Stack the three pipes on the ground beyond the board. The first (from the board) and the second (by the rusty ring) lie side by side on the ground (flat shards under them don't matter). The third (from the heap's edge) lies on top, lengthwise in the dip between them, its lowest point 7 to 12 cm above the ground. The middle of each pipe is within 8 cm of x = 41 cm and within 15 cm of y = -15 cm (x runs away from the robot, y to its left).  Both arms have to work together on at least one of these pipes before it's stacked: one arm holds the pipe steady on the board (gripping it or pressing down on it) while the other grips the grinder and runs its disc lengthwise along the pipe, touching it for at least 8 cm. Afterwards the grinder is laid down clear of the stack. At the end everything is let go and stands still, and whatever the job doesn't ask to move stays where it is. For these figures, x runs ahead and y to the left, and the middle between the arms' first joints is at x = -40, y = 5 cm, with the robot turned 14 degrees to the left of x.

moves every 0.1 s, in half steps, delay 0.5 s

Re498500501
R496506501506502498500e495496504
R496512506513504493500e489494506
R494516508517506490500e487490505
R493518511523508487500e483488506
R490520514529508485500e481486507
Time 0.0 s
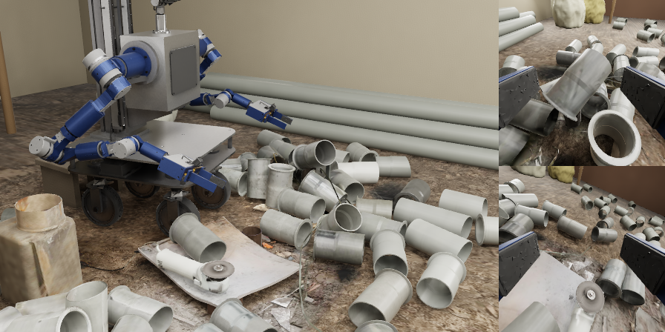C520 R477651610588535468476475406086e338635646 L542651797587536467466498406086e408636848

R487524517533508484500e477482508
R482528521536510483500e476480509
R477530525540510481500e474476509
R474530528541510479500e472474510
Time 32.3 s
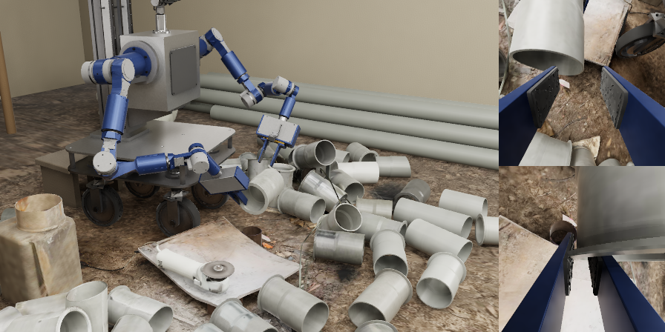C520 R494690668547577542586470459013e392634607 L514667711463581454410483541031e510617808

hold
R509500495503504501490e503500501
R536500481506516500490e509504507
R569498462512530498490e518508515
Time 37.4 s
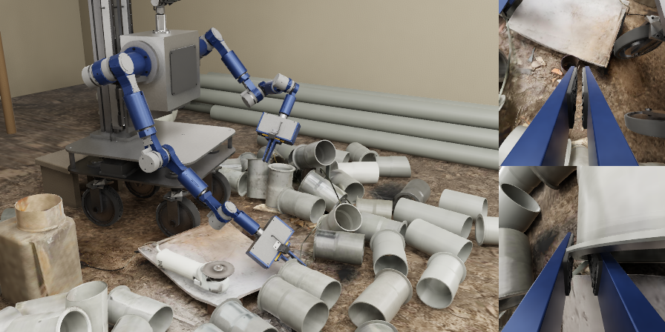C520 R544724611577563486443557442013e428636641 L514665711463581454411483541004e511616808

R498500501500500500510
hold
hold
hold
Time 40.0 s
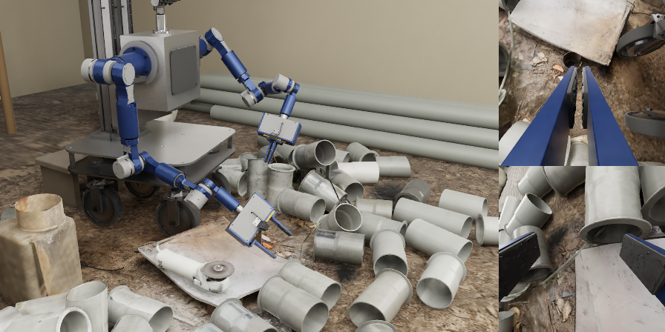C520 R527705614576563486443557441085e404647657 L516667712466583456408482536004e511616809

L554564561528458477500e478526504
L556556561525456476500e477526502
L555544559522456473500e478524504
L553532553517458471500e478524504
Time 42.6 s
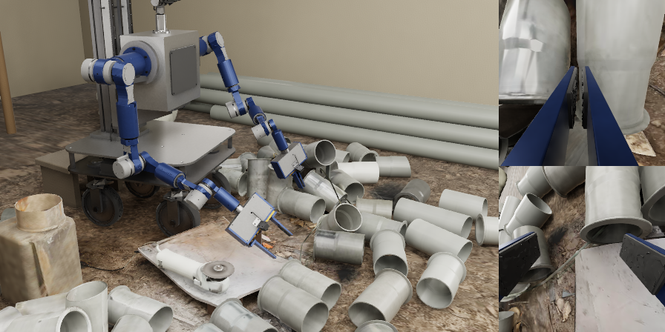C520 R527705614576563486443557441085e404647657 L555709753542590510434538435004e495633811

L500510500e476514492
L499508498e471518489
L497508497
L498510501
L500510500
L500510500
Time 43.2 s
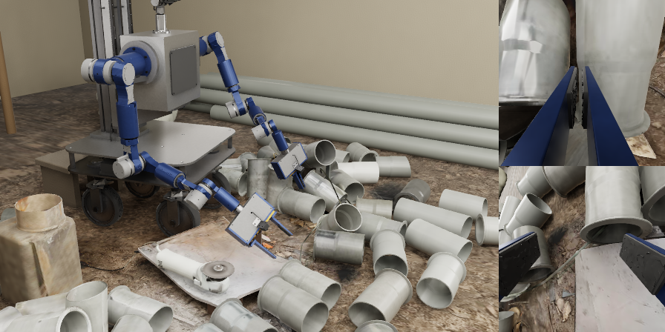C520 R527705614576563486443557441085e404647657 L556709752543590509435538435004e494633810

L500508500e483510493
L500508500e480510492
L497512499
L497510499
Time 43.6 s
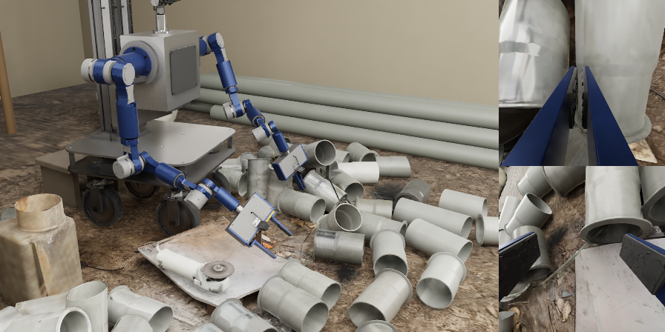C520 R527705614576563486443557441085e404647657 L556711752543590509435538434004e491635808

L500500500
L500500500
L498500501
L498498501
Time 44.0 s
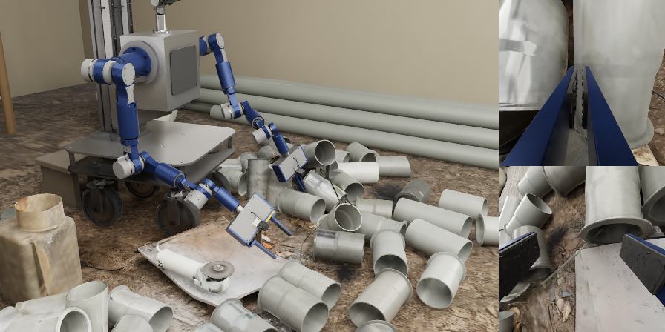C520 R527705614576563486443557441085e404647657 L557713752543590509435538434004e489636807

hold
hold
hold
L491498493497500503509
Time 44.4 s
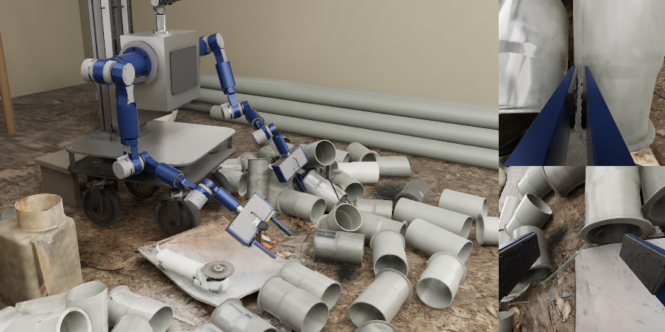C520 R527705614576563486443557441085e404647657 L557713752543590509435538435003e489636807

L484494485494500506509
L481496483492500507511
L481498483490500508508
L481500483491500510511
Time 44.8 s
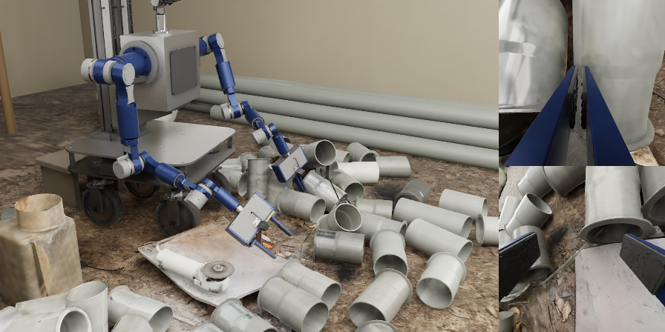C520 R527705614576563486443557441085e404647657 L557713752543590509435538434003e489636807

L481500481493500509509
L483502483493500509511
L481504483493502509508
L481504483492500507510
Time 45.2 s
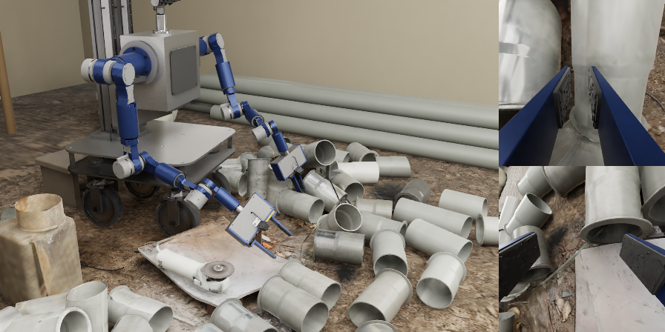C520 R527705614576563486443557441085e404647657 L554712749539592505433532433018e488637807

L484506485492500507508
L484508485493500509511
L484508485493500509509
L484510485492500507511
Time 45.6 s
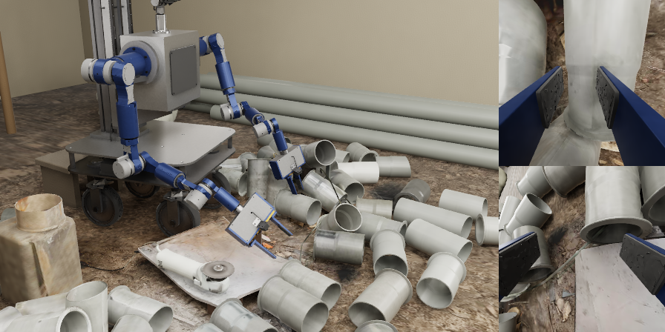C520 R527705614576563486443557441085e404647657 L550712745533594499431523431035e488637808

L484512485492500507508
L484514485493502509510
L485514486493502509508
L484504485492500507500
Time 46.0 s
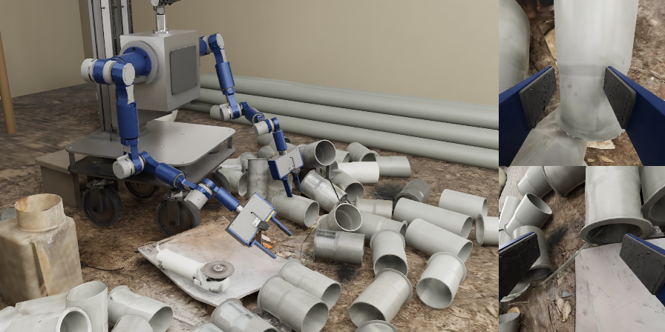C520 R527705614576563486443557441085e404647657 L546713741527596493430515430051e487637807

L479498484494500506500
L479494484494500506500
L479490482494500506500
L478490480494500506500
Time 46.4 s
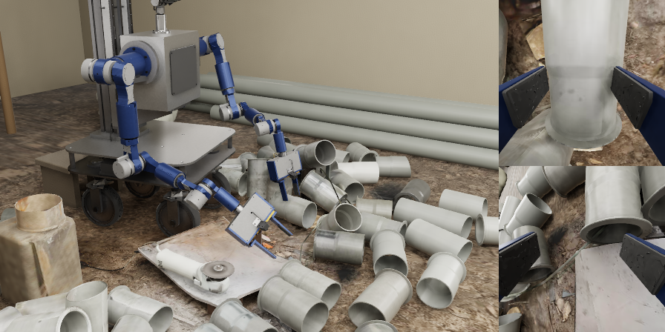C520 R527705614576563486443557441085e404647657 L543715737521597486429505430067e486638807

L478492480494500506500
L478494480496500506500
L478494480496500506500
L478492480494500506500
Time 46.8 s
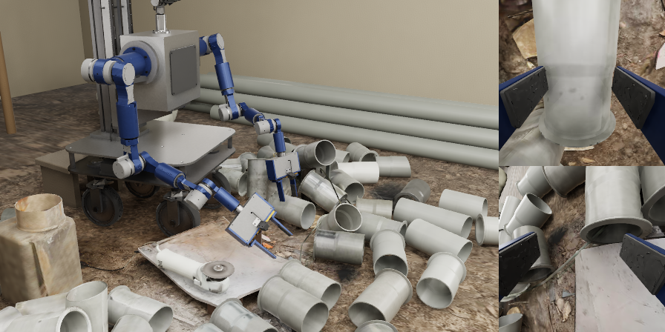C520 R527705614576563486443557441085e404647657 L539715734517597482428499430068e486638808

L478494480494500506500
L477494478494500506500
L478494480494500506500
L478496480494500506500
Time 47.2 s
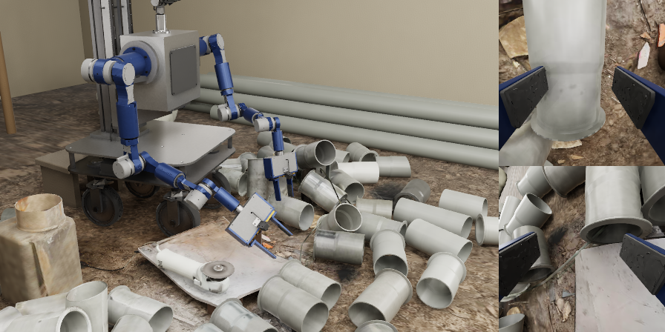C520 R527705614576563486443557441085e404647657 L535713730513597478429493430068e484638807

L477498478494500506500
L478498480494500506500
L478498480494500506500
L478500480494500506500
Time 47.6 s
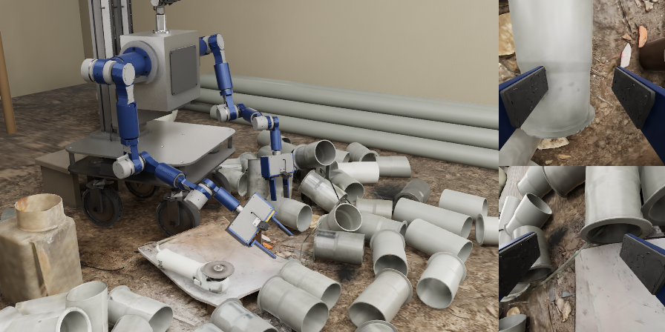C520 R527705614576563486443557441085e404647657 L530711726508596473429487431068e483639805

L480502480494500506500
L480504480494502506500
L480504480494502506500
L481502481496500506500
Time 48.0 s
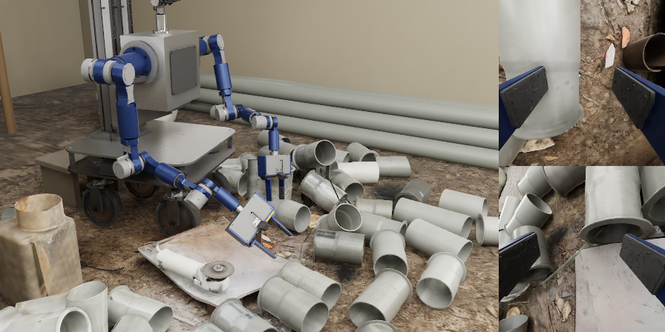C520 R527705614576563486443557441085e404647657 L525711721503595469430480432068e482639804

L481504481496500506500
L481506481494500506500
L481506481494500506500
L483506481494500506500
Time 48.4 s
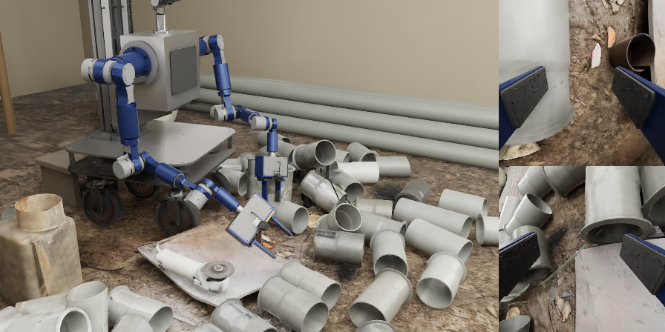C520 R527705614576563486443557441085e404647657 L520711716498593464430473434068e481639803

L483508483494500506500
L483510481494500506500
L483512481494500506500
L489488487
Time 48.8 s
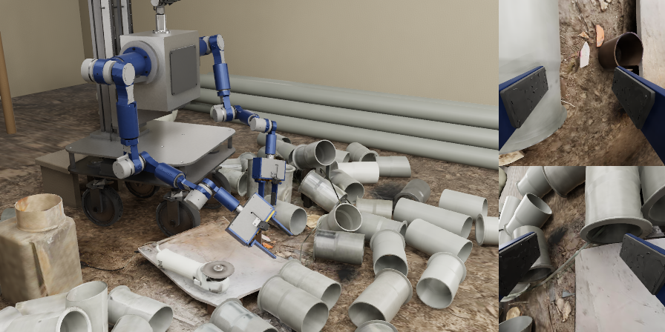C520 R527705614576563486443557441085e404647657 L516712712494592460432467435068e479639801

L493466492
L497454516491498499500
Re499500498 L500472519491498499500e498514541
L499478532491498499500
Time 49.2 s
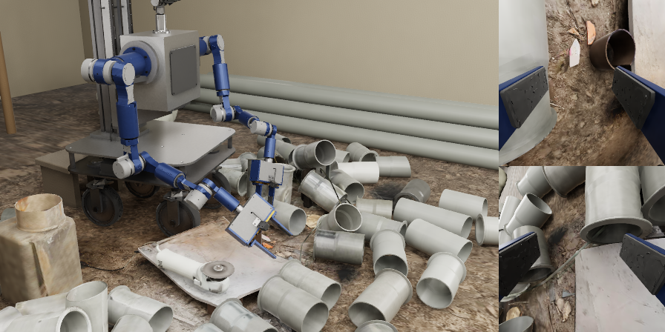C520 R527705614576563486443557441085e404647657 L512715709489589457434461436068e478640801

L500468547485498499487
L500478549485498501487
L501490544489498500495
L499490534491498499500
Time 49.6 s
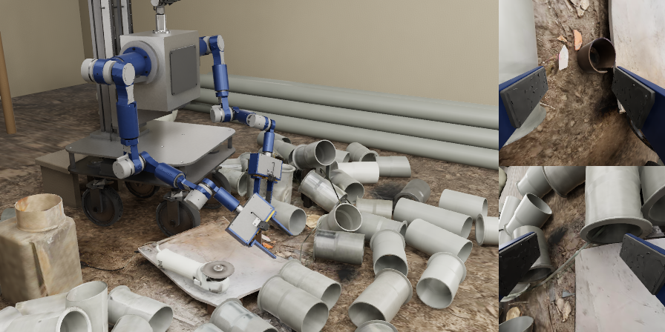C520 R527705614576563486443557441085e404647657 L511707709489587452434457438068e477641804

L499492520
L499500515496498501491
L500504517496498499491
L499508515
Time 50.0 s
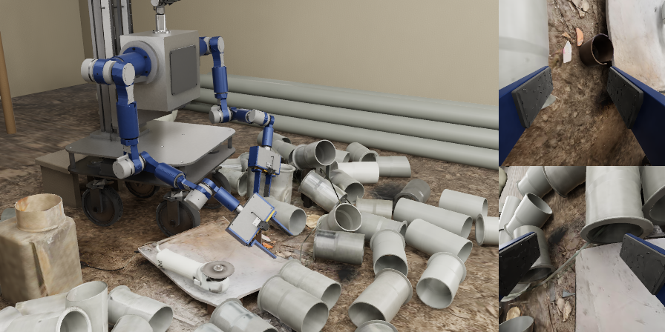C520 R527705614576563486443557441085e404647657 L511702717490582444435451441056e474645816

L500504513
L500500513498500501500
L499504509
L500506506
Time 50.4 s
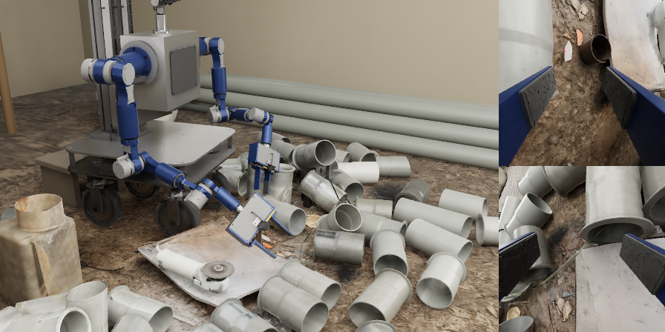C520 R527705614576563486443557441085e404647657 L511701722490579440436449443049e471646822

L499506504498500501500
L499504504
L499506503
hold
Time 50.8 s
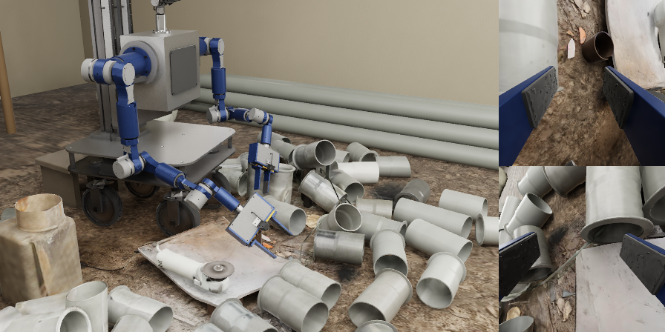C520 R527705614576563486443557441085e404647657 L511702724491579439436448443047e470647825

L499504498
L501504496
L501504496
L500500500
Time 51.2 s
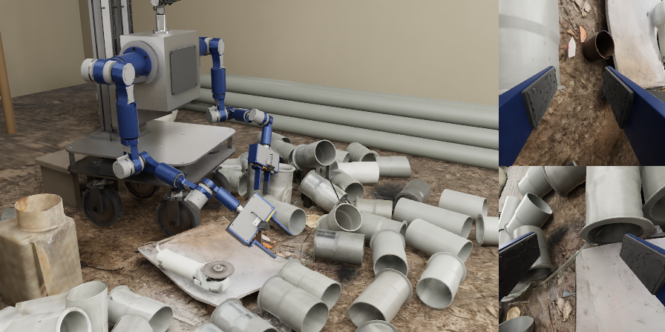C520 R527705614576563486443557441085e404647657 L510703725490578438436447444047e469647826

L500500500
hold
hold
hold
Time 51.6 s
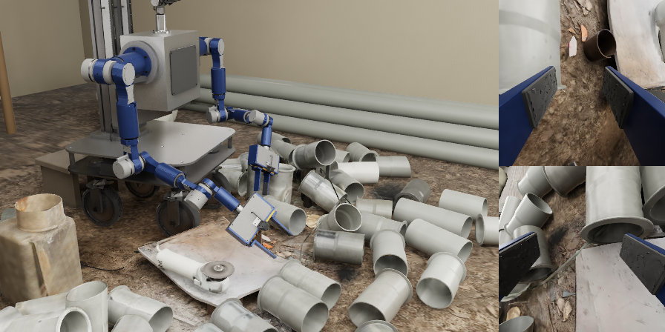C520 R527705614576563486443557441085e404647657 L510705725490578438436447443047e469647826

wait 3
L485514512504500501500
L469528526511500500500
L461536533513502500506
L459538534513502500506
L476538515511500500500
L495540498506500500500
L509540484
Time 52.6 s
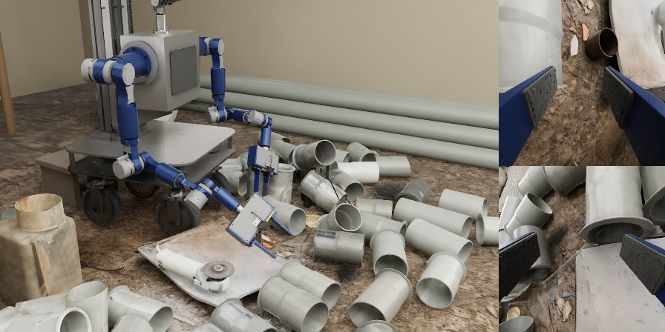C520 R527705614576563486443557441085e404647657 L509706727491579440436449442047e468647826

L515536478
L511520483
L512516485
L513520483
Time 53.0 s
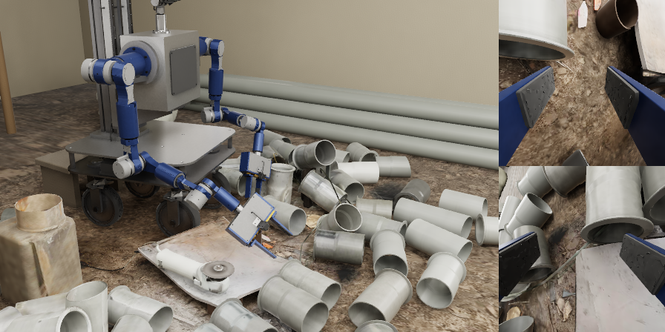C520 R527705614576563486443557441085e404647657 L501715732490584447436454438053e464648828

L512518485
L509516488
L506508492
L504506494
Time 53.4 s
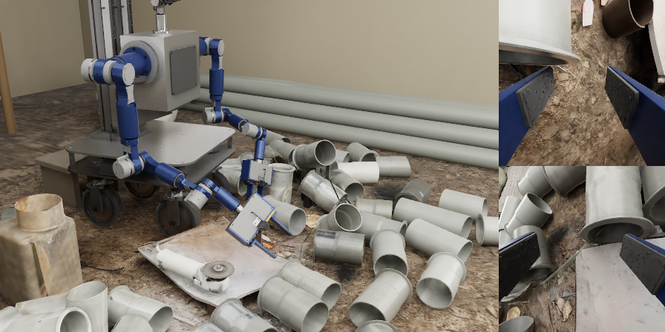C520 R527705614576563486443557441085e404647657 L503722729489585448436454438053e465648823

L507508495
L505508496
L505508496
L505508496
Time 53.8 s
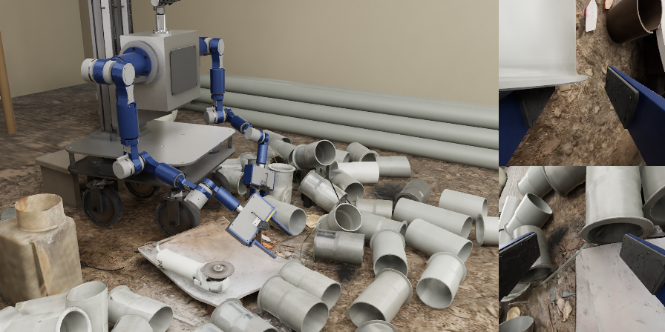C520 R527705614576563486443557441085e404647657 L505726726490585448436454438053e468647820

L505508496
L503506497
hold
hold
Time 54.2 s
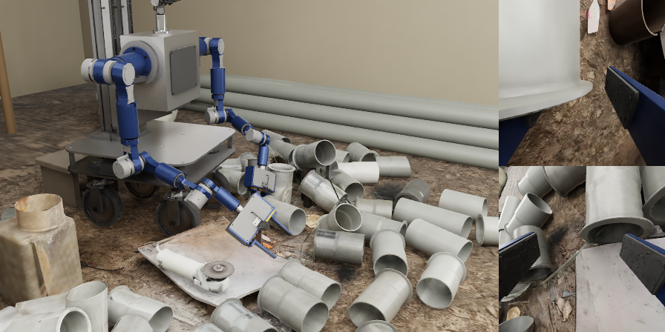C520 R527705614576563486443557441085e404647657 L506727725490585448436454438053e469647819

hold
hold
L500500500500500500460
L500500500500500500460
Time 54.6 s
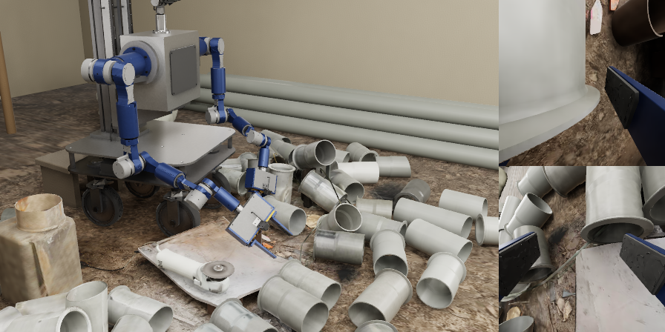C520 R527705614576563486443557441085e404647657 L507729724490585448436454438053e470646817

L500500500500500500470
L500500500500500500483
L500500500500500500483
L500500500500500500484
hold
